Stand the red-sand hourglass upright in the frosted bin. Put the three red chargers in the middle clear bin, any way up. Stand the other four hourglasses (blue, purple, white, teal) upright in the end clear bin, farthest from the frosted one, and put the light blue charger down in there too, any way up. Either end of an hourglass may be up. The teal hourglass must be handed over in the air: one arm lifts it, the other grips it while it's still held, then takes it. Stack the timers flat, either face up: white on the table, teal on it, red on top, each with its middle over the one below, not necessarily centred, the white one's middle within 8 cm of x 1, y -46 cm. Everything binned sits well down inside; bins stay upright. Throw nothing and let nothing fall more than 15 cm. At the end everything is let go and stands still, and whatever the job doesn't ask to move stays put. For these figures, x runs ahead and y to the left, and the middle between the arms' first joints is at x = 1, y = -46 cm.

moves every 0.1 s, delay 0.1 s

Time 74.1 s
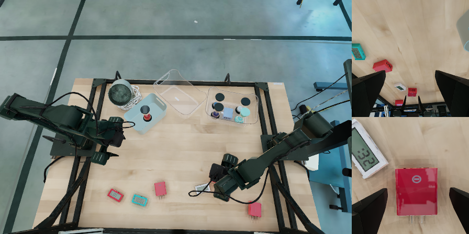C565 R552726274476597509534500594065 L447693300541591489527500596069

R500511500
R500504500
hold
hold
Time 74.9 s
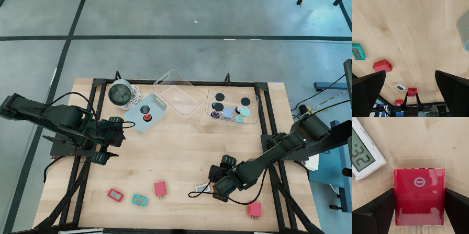C565 R552730274476597509534500594048 L447693300541591489527500596069

R500500499500500500460
R499499499500500500460
R499488500500499501490
R499477500499498501490
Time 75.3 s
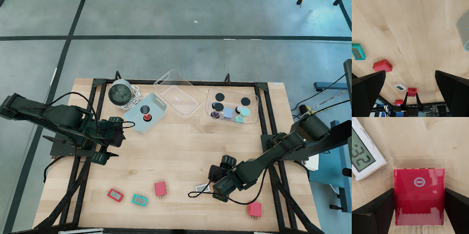C565 R552730274477597508534500594048 L447693300541591489527500596069

R498469505500496500490
R496465509500495500490
R496477506500497500490
R498492502
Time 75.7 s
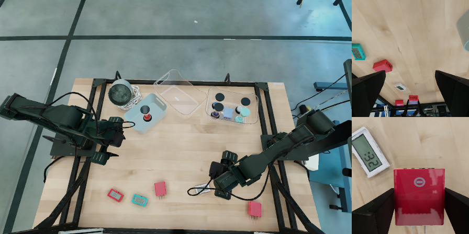C565 R550719276476597507529500596048 L447693300541591489527500596069

hold
hold
hold
R495487510500499500490
R490474520500497500490
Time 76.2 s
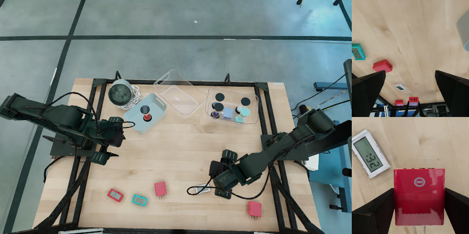C565 R550717277476597507529500596048 L447693300541591489527500596069

R479467539500496501490
R473467553500495501490
R470473563501492502490
R469479564502490502490
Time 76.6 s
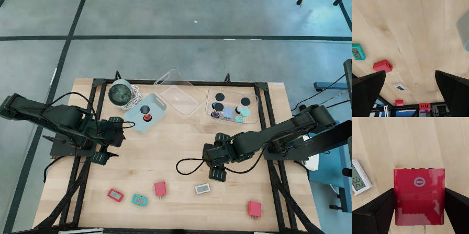C565 R542705294476597505523500597048 L447693300541591489527500596069

R468486566503487503490
R467489566504484504490
R467492567505481505490
R467494567506480505490
